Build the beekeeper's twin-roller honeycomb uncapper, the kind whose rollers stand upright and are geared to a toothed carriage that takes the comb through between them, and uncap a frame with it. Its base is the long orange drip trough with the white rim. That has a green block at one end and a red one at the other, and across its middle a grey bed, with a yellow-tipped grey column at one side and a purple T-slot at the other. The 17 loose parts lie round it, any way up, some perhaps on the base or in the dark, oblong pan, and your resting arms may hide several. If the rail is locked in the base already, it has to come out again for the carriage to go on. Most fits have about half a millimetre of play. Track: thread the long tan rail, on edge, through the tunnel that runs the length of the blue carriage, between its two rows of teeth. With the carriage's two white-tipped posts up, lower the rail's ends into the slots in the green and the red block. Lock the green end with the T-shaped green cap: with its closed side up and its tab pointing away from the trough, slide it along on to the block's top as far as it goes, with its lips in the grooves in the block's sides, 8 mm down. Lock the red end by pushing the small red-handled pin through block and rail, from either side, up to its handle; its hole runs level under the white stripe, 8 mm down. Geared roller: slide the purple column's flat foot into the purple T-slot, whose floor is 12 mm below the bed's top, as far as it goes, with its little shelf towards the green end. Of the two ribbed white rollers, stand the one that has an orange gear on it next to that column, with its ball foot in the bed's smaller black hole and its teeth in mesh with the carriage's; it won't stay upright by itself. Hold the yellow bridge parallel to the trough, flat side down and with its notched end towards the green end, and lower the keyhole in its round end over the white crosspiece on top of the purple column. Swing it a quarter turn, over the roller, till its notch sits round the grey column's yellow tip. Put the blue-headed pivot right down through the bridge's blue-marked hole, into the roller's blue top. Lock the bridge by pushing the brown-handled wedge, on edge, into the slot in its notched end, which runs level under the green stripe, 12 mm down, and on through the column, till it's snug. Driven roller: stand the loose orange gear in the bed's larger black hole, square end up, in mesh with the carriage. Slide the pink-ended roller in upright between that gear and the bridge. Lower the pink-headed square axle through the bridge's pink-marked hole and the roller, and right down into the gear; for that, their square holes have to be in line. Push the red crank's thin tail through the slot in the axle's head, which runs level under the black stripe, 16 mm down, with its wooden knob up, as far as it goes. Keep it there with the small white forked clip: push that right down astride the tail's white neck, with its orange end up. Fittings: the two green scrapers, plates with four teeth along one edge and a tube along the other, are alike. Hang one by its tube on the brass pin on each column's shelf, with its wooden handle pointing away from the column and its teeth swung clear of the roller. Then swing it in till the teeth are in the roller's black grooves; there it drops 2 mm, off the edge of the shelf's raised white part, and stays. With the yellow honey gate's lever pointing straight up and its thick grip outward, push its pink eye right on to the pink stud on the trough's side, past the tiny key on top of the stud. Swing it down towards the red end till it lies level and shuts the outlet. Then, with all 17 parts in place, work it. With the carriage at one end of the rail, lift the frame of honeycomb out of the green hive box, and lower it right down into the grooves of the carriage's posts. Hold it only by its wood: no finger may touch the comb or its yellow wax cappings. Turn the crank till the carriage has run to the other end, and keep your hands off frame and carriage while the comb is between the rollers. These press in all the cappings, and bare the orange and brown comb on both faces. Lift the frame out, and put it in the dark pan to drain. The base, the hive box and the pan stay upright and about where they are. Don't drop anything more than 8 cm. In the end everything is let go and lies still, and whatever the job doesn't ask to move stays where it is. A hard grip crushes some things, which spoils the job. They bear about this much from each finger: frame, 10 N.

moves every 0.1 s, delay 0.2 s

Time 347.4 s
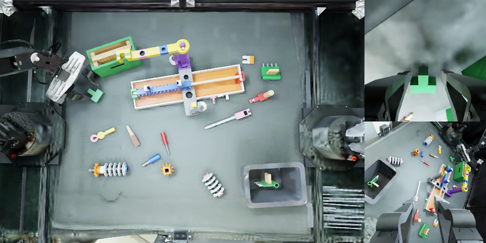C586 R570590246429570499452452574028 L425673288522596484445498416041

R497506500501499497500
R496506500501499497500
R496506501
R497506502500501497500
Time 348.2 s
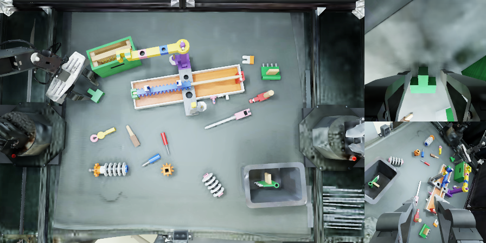C586 R570590245429570499452452574028 L425673288522596484445498416041

R496506501
R496506501
R497506500500500497500
R497506501500500497500
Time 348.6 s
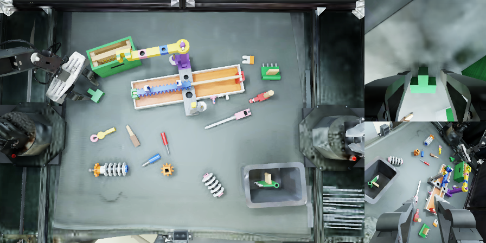C586 R570590246429570499452452573028 L425673288522596484445498416042

R496506501
R496506502 L498501498
R497506501501500497500 L497500496499501501500
R496506501 L498500497
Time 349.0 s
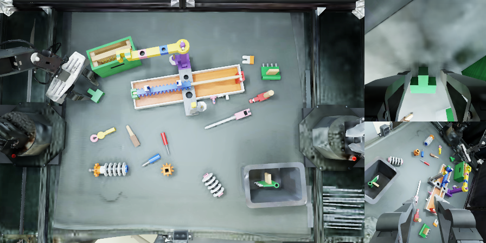C586 R570590245429570499452452573028 L425673288522596484445498416042

R496506501 L498501497
R497506500500500497500 L499501498
R497506501500500497500 L499501498
R496506501 L499501498
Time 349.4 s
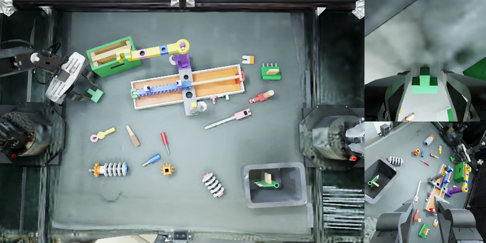C586 R570590245429570499452452573028 L424673288521596483445498417042

R496506502500501497500 L499501498
R497506501500501497500
R496506501
R497506500501500497500
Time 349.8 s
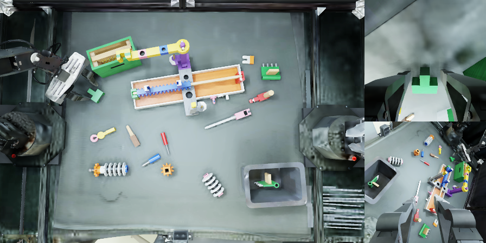C586 R570590246429570500452452574028 L424673288521596483445498417042

R497506500501500497500
R496506500501499497500
R497506500501499497500
R497506501500500497500
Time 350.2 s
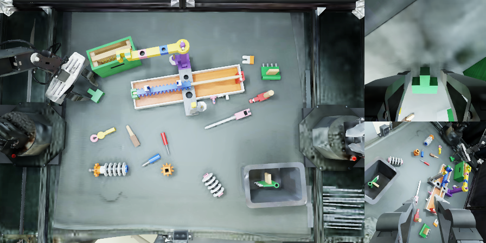C586 R570590245429570499452452573028 L424673288522596483445498417042

R496506502500500497500
R496506502500501497500
R496506502500501497500
R496506500501500497500
